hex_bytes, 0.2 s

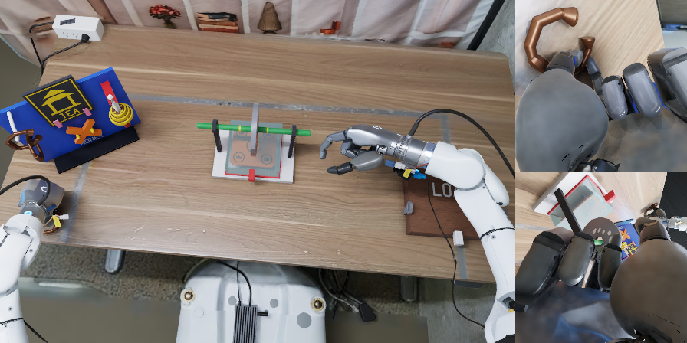R 161 837 376, -68 67 -31, 36 -7 -93, 25, tips -60 -146 231, -57 -180 230, -28 -136 138, -7 -141 132, 7 -153 121. L -559 1031 317, -52 85 -9, -20 -2 98, 6, tips -58 159 216, -59 175 217, -32 148 126, -15 158 120, 5 161 111. Camera 1036, 0 92 39, 100 0 0

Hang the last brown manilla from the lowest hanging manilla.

800800800800800800B458008008008008008008008008008008008008008008008A67F56FF80E803803FFF800800800800800800800800800800800800800800800
